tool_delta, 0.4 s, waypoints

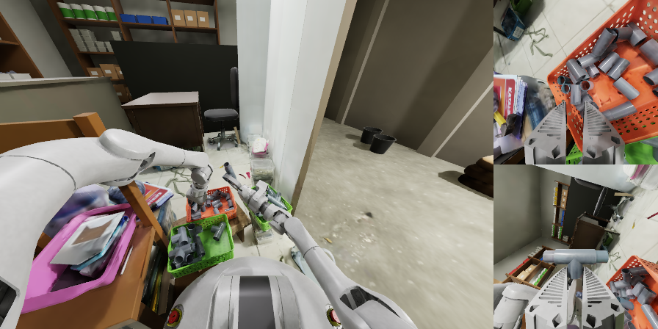R -99 474 590, -71 -9 69, 18 93 31, 35. L -309 663 569, -36 91 22, 89 41 -22, 42. Base. Camera 759, 0 55 84, 100 0 0

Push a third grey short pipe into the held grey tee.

R500500500500500500465 L506507503494502500501 B500500500
